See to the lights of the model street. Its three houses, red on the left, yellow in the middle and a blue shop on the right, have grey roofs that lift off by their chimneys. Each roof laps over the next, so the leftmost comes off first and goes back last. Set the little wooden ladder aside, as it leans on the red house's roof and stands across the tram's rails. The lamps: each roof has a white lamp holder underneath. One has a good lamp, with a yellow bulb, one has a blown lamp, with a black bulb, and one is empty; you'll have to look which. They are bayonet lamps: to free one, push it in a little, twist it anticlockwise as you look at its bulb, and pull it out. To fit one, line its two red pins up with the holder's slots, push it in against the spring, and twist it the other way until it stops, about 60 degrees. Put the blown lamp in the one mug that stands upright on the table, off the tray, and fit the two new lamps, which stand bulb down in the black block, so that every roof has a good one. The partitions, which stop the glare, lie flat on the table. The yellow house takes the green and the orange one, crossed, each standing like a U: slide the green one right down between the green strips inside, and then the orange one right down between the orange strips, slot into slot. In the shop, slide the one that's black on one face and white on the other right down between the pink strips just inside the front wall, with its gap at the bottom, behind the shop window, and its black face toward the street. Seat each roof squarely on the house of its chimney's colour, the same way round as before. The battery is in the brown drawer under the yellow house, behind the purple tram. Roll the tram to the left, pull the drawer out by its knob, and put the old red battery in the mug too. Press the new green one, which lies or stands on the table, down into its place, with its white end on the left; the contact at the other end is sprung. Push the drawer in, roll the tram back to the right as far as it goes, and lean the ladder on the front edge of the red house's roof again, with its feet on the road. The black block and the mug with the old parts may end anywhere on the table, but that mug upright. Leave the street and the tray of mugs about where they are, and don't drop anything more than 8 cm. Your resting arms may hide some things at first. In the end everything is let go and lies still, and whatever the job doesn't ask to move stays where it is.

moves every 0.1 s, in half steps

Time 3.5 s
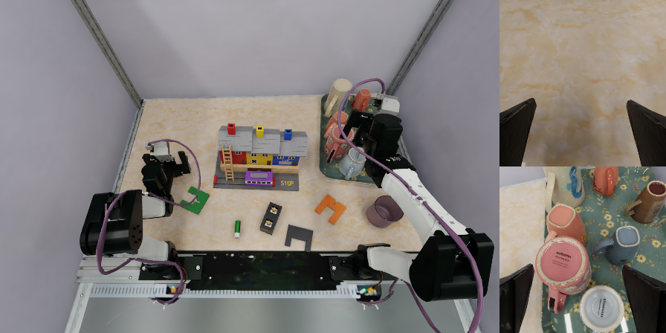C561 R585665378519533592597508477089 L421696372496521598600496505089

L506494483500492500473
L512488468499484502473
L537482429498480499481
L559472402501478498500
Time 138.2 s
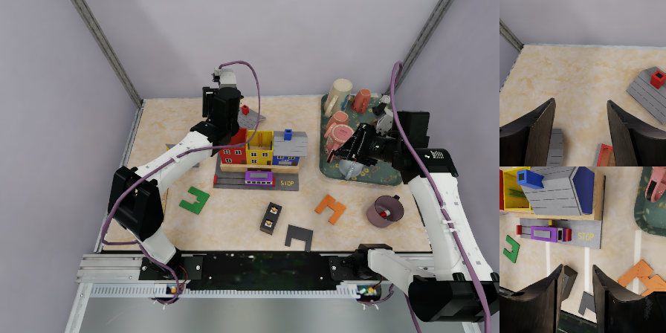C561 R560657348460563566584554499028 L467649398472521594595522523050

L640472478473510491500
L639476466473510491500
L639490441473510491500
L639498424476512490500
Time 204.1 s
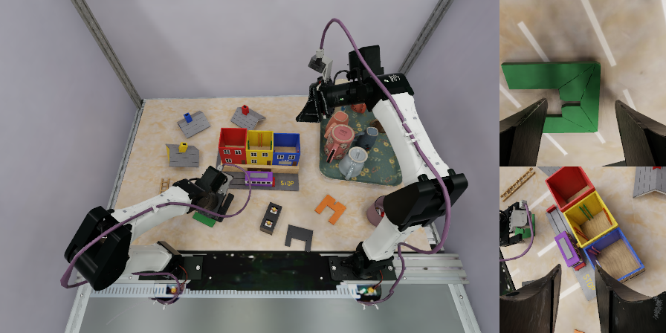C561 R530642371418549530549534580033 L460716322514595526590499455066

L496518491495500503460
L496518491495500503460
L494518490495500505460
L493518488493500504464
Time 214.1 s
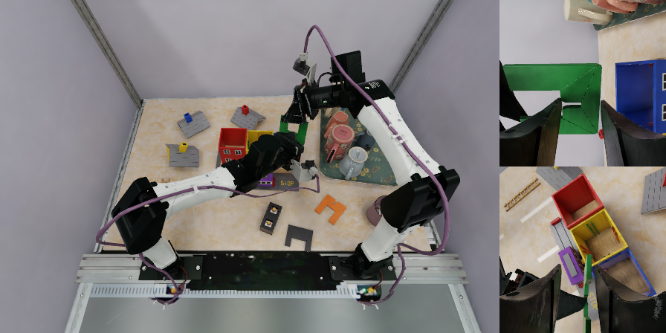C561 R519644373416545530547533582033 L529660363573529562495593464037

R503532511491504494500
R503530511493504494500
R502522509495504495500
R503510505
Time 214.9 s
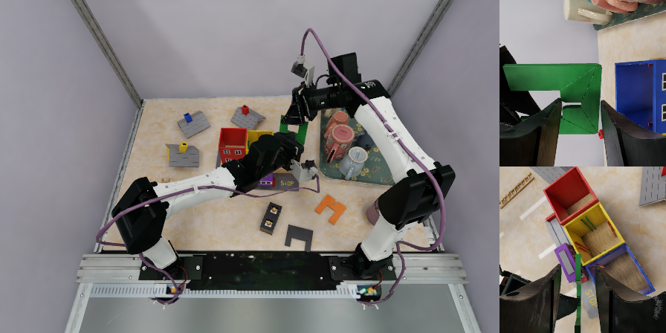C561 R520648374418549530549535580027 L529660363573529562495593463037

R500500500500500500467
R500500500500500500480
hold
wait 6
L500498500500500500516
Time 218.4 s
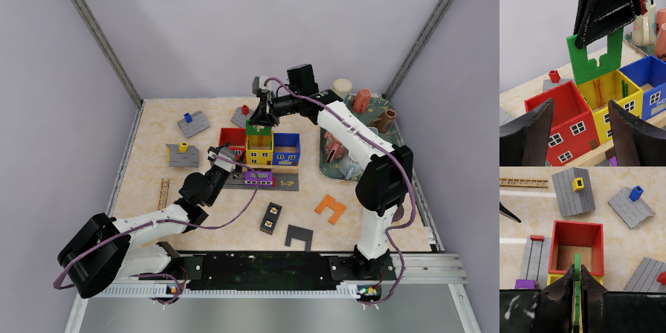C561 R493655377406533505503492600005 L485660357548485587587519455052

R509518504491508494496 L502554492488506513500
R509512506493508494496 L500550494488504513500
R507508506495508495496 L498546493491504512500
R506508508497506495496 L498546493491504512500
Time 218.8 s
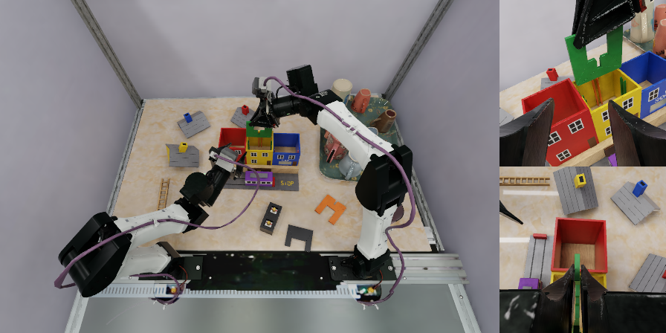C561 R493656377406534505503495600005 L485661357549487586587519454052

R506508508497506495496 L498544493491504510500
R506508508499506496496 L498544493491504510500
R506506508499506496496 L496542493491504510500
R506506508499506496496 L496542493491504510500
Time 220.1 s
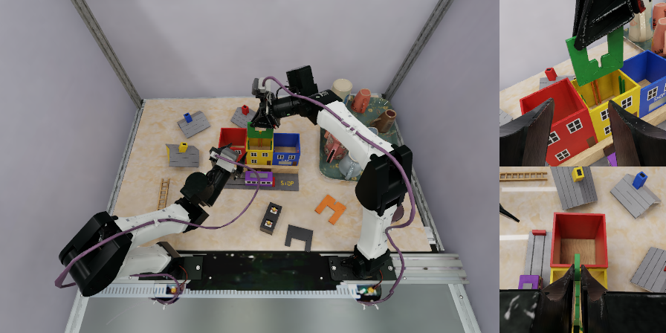C561 R494658377407537507506496600005 L486661357549487586586520453052

R501496504 L494542492491502510500
R501496504 L494542492491502510500
R499494504 L493540494491502510500
R499494504 L493540494491502510500
R501494504 L495536495492502508500
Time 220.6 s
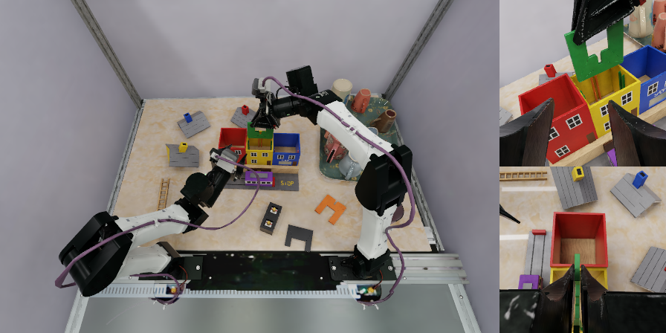C561 R494658377407537507506497600005 L486663357550489586586520453052

R499494502 L497528495494502507500
R499492502 L497526495494502507500
R501494502 L497526495494502507500
R499492502 L497526495494502507500
R499492502 L497526495494502507500
R499494502 L497526495494502507500
R499492502 L497524495496502507500
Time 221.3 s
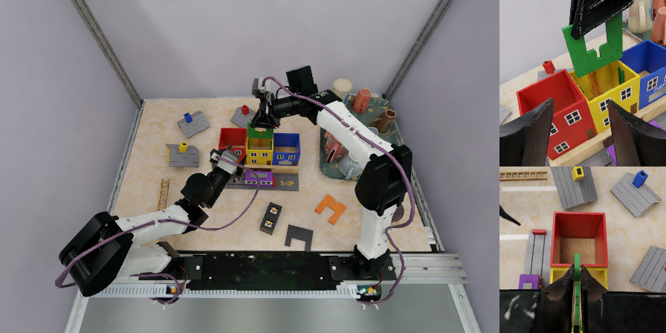C561 R494658377407537507506497600005 L485665356550491586585521452052

R499492502 L497514497
R499492502 L498504499
R501492502
R499492502
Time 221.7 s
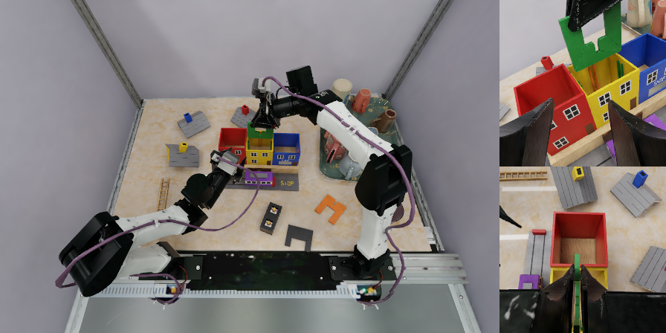C561 R494658377407537507506497600005 L485667356551493586585521451052

R499494502
R499500504
R499510504498500499496
R498520506496500499496
R496532507495500497496
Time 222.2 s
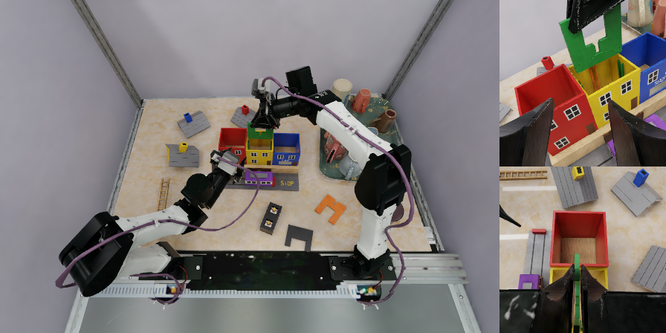C561 R494659377408538506506498600005 L485667356551493586585522452052

R496540507493500496496
R496542509493500496496
R496540507493500496496
R496540507493500496496
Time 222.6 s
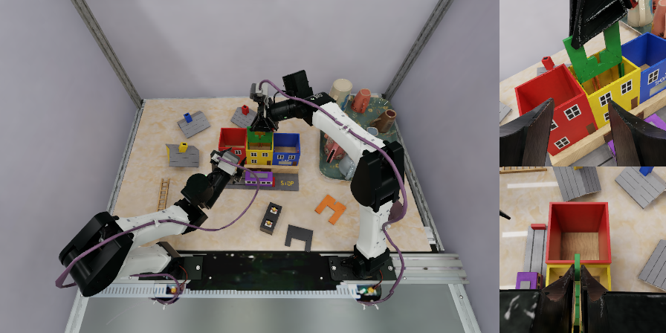C561 R493666378409540505506502600005 L485667356551493586585522452052

R497532505494500498496
R497524503496500499496
R499514502
R499508502
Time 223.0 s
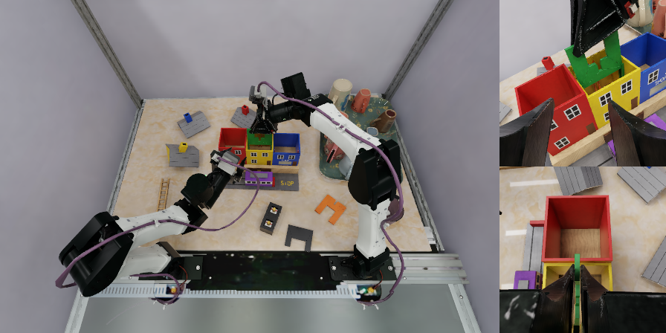C561 R493669379409541504506504600005 L485667356551493586585522452052

R499506502
R499506502
R499506502
R499506502
R500506500
R500504500
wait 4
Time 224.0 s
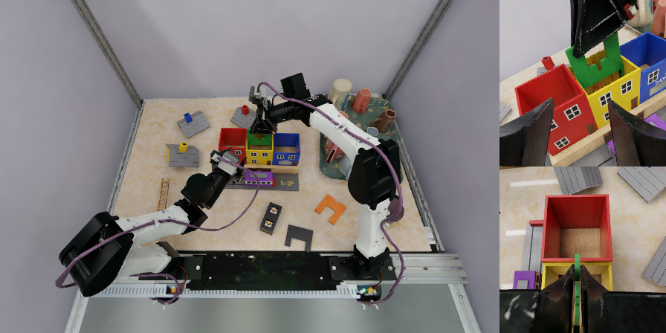C561 R493669379409541504506504600005 L485667356551493586585522452052

hold
hold
hold
hold
R497474505514498508496
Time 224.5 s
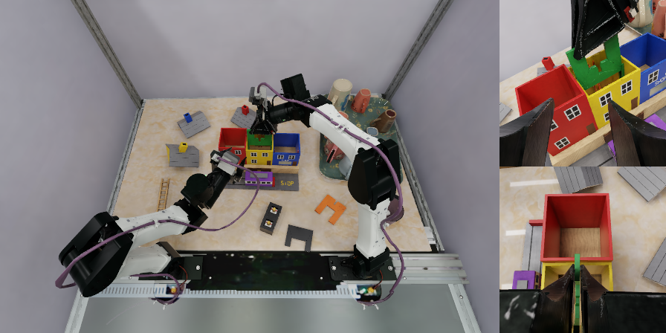C561 R493670379409541504506504600005 L485666356551493586585522452052

R495448511531498516496
R496464509531498516496
R496474509533498517496
R493508511524498512496
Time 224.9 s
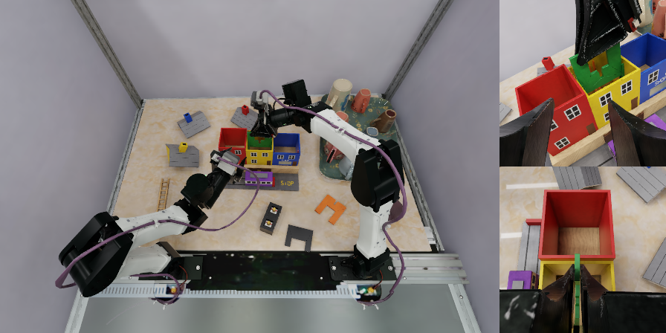C561 R493673378408538506506501600005 L485666356551493586585522452052

R492542514515498506496
R492544514511498505496
R492544514510498503496
R493542511508498502496
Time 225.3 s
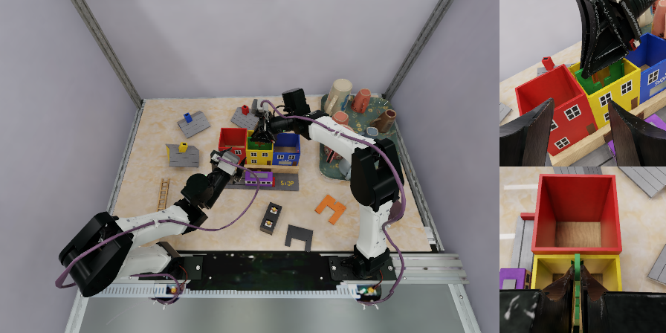C561 R493681378407537506506500600005 L485666356551493586585522452052

R496536509506498502496
R497526503502500499496
R501520496499500496496
R501514496
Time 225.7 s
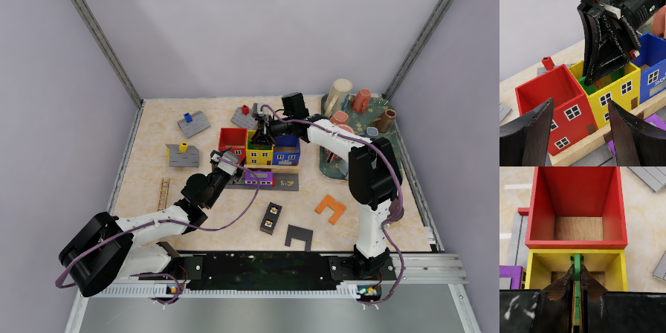C561 R493684378407538505506500600005 L485666356551493586585522452052

R501512498
R501510498
R501510498
R501510498
R501510498
R501510498
R501510498
R501510498
R499508498
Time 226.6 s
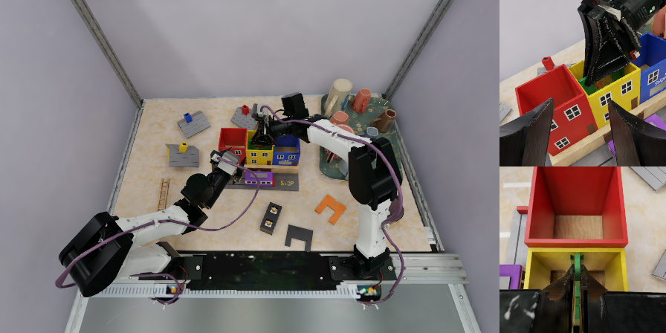C561 R493685378408538506506500600005 L485666356551493586585522452052

R499508498
R499506498
R501504498
R501504498
R501504498
R501504498
R501504498
R501504498
R501504498
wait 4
R500500500498500499514
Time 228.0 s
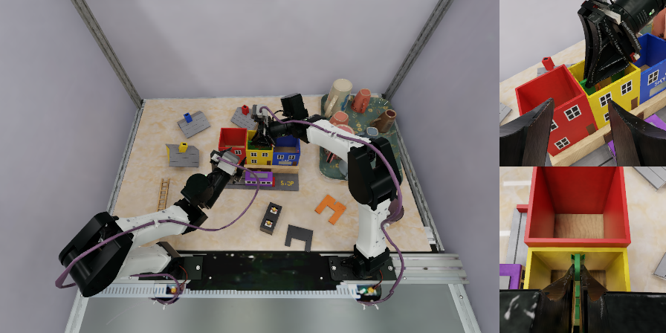C561 R493685378408539505506500600005 L485666356551493586585522452052

R500500500498500499512
R500500500498500499511
R499496502
R497492503
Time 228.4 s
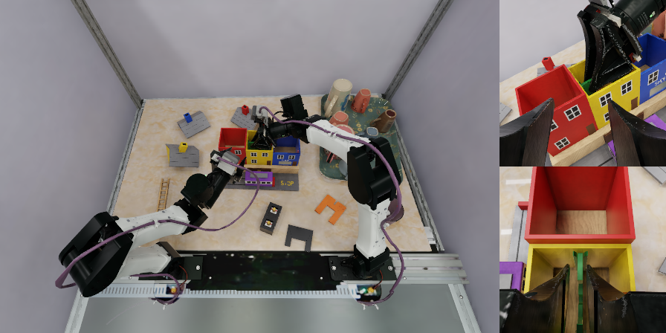C561 R493687377409540505506502600016 L485666356551493586585522452052

R497490503
R497490503
R497490503
R497490503
R497490503
R497490503
R497490503
R497490503
R497490503
R499490504
R497492503
R497492503
R497492503
R497492503
R497492503
R499492504
R499492504
R499494502
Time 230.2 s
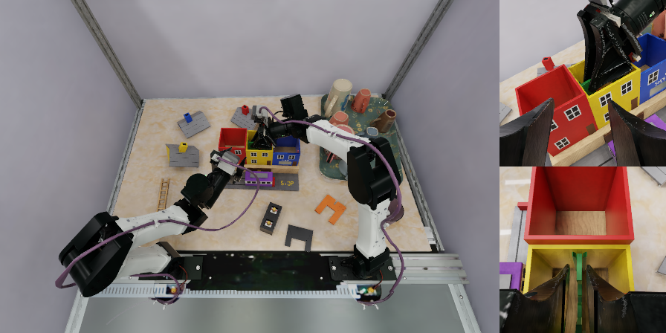C561 R493686378408540505506501600016 L485666356551493586585522452052

R499494502
R499494502
R499494502
R499494502
R499494502
R499494502
R499494502
R499494502
R499494502
R501458498509500506506 L512488501493498488500
R503422497516500510506 L526476505486498476500
R510388486522498512500 L544474505474498466500
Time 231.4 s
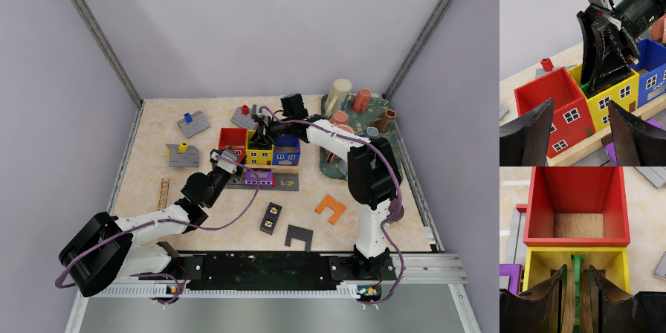C561 R493684378408539506506499600021 L486664357550491586586517452052

R515356475526498513500 L559478505462498461500
R563332487530504506500 L576488501449502458500
R611330502529510499500 L587498500439502457500
R649354507519516489500 L594498495433502456500
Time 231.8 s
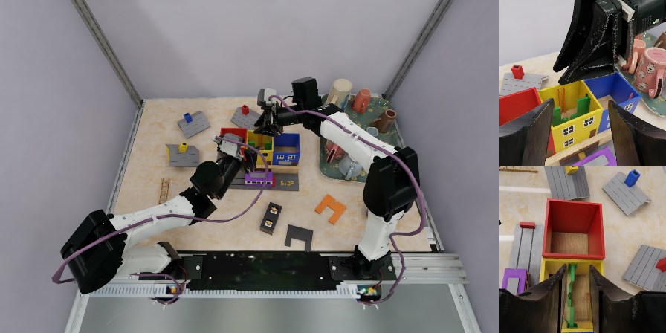C561 R500660378407533513508484598021 L497654357550493586585488449052

R679384509507524481500 L598496490431502455500
R684420482496526476500 L596488481431502455500
R677444455490526475500 L595482475433500456500
R675480423483528471500 L591476476440500460500
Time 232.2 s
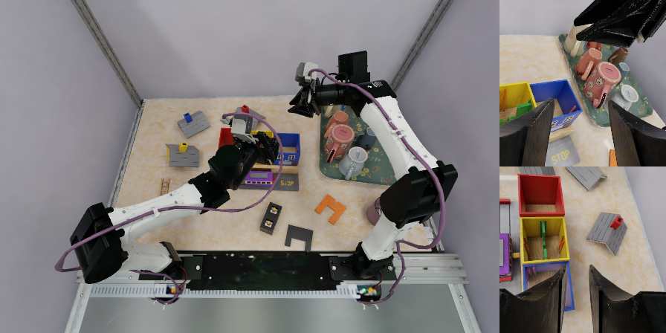C561 R527644381413539529522478595021 L513643355553501585575454453052

R677500405481532468500 L587472477447502464500
R676524395482538466500 L567492503462502478500
R670544387483542463500 L553508526473504491500
R649582394483546461500 L537526532484502500500
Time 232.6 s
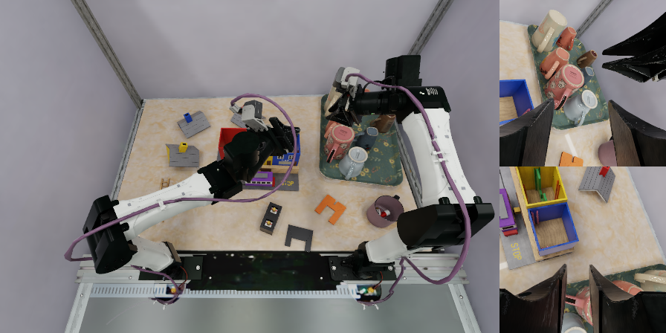C561 R550640371424548542535477591021 L522635355556503583566437458052

R631606410488548460500 L529534530488502505500
R596640417484550465500 L519532521492502506500
R571656423481554468500 L517522515493502504500
R554666435485560471500 L510536509495502511500
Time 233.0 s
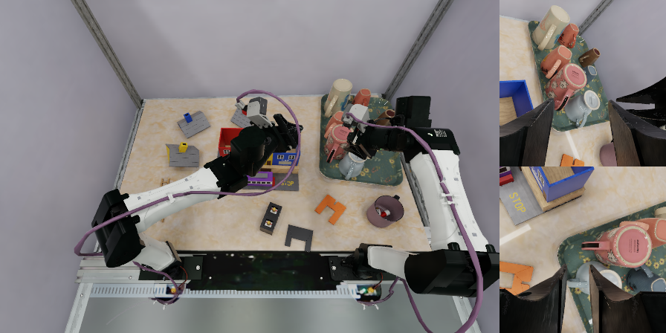C561 R566660353446565554553476582021 L525638359556506583566437460052

R545666447491564473500 L505554503495502519500
R521666452493558478500 L504554501495502519500
R505664456492554482500 L503552503495502519500
R501648465479536484500 L504552501494502517500
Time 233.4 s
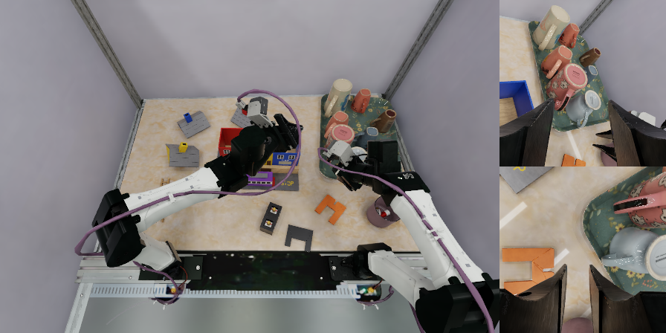C561 R565686341464574556564476573021 L525638359556506582567438459052

R503636472467520485500 L504552501494502517500
R513596489468514488500 L503550503494500515500
R515574489476510490500 L503550503494500515500
R517552475480508491500 L503550503494500515500
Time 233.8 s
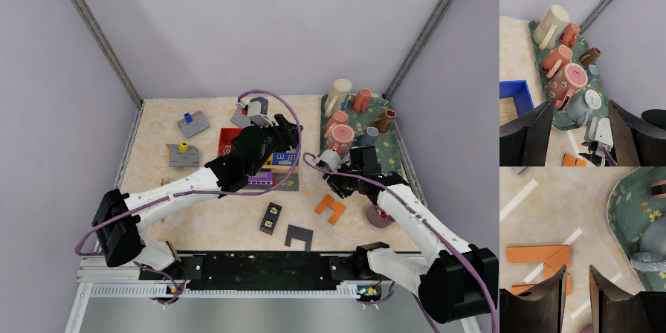C561 R565699339469583547567484573021 L525639359556507582567438459052

R517540467484506492500 L503550503494500515500
R517536467484506492500 L503550503494500515500
R517536467484506492500 L501546502494500515500
R517536467486506492500 L500536500495500511500
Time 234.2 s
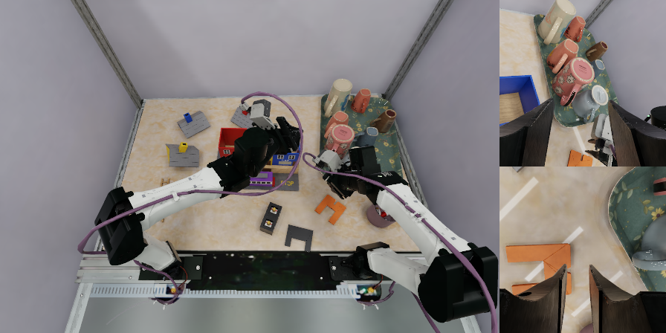C561 R565699339470583546567484572021 L526643359556511582570440460052

R516534469486506492500 L499518498497500505500
R514534471487504493500 L498504499
R514534471487504493500
R514534471487504493500
R514532471487504493500
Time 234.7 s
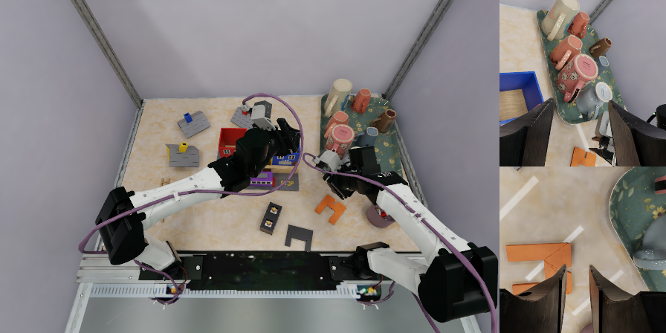C561 R565700339470584546567484572021 L526645359556513582571441461052

R513532472487504493500
R512526476489504495500
R509520482491504496500
R509520482491504496500
R509520482491504496500
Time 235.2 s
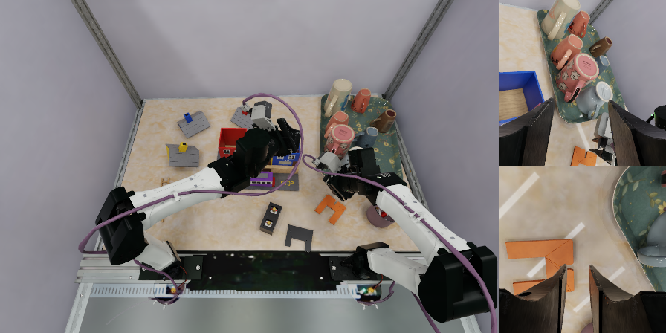C561 R566701338471585545568485572021 L526645359556513582571441461052

R509520482491502496500
R509520482491502496500
R509520482491502496500
R509520482491502496500
R509520482491502496500
R508518484493502496500
R505514487495502497500
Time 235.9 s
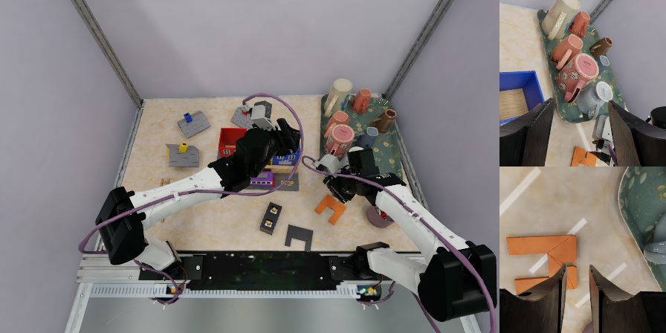C561 R566703336473587542568486572021 L526645359556513582571441461052

R504506493
hold
hold
hold
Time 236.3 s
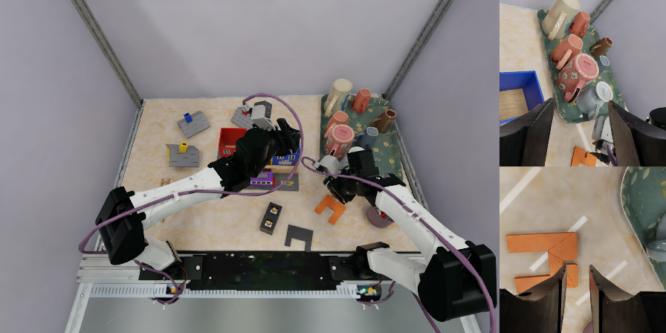C561 R567703335474587542568486572021 L526645359556513582571441461052

R500500500500500500540
R500500500500500500540
R499512496494500498532
R500524492488500499506
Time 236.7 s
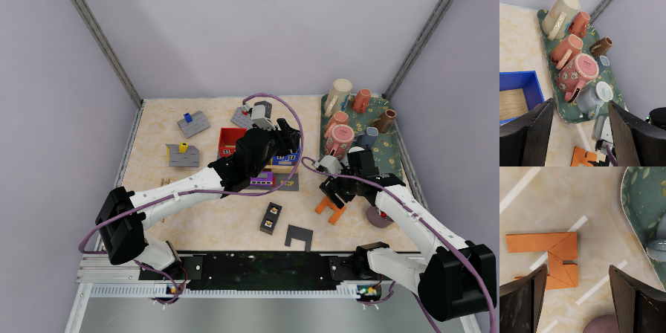C561 R567704335474587541568487572063 L526645359556513582571441461052

R502542486478500496500
R503554482472500495500
R503548480474500495500
R503538482480500497500
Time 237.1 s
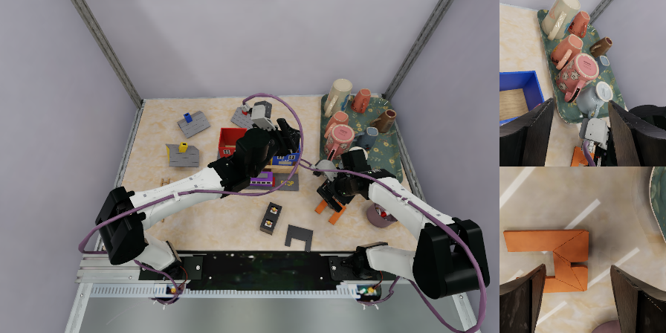C561 R567712332476593528568495573065 L526645359556513582571441461052

R502528486484500498500
R502528486484500498500
R502528486484500498500
R501524488486500498500
